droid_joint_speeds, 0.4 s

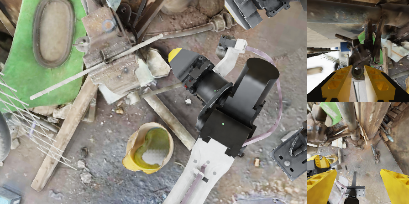R joints -13 77 97 -83 -5 -11, 278 -298 689, 47 -1 -88, 0 -100 1, 94. L joints -70 114 83 -19 -69 39, 306 -120 572, 96 11 -27, -26 -9 -96, 23. Camera 112 -94 1275, 22 9 -97, -60 -77 -21

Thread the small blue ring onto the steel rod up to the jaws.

[0.00, 0.00, 0.00, 0.00, 0.00, 0.00, 0.00, 0.07, -0.22, 0.02, -0.57, 0.28, -0.93, 0.80]
